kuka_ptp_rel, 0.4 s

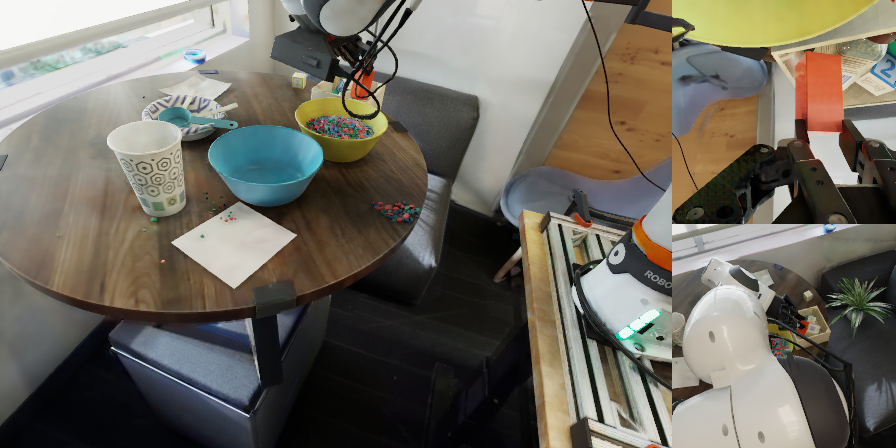R joints 14 23 -21 -103 -40 104 123, 557 -219 125, -30 -68 -67, 92 -39 -2, 31. Camera 372 517 365, 19 -72 -67, -93 -34 10

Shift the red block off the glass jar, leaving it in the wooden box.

PTP_REL {A1 0.73, A2 -0.20, A3 -0.93, A4 -0.22, A5 0.38, A6 0.43, A7 -0.23}
GRIP(0.0)
